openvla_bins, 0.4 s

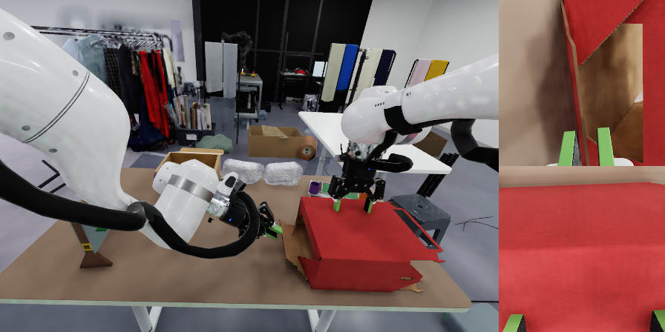R 303 133 636, -6 95 31, 100 6 1, 87. L 73 188 608, 83 48 26, 55 -73 -41, 18. Camera 532, 6 -87 -49

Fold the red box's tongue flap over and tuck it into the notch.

128 128 128 128 128 128 255 157 152 141 128 127 130 0
